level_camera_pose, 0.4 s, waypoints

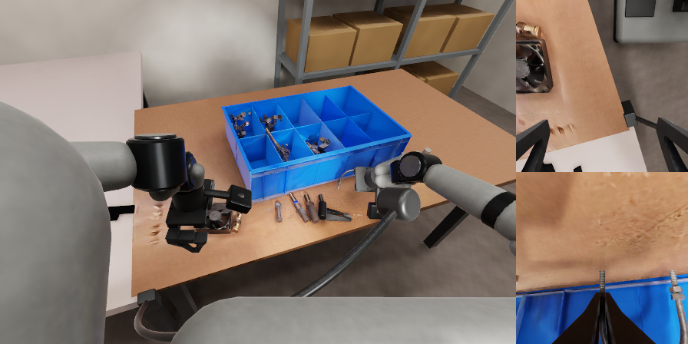R 328 588 527, 3 83 56, -100 2 3, 5. L -117 450 279, 1 100 -3, 1 -3 -100, 89. Base. Camera 634, 1 72 70, 100 -1 0
R582647382503583556400502503005 L471612320501600497501497400089 B500500500

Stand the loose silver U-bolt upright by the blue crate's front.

R579649385502583556400500503000 L471612320501600497501497400090
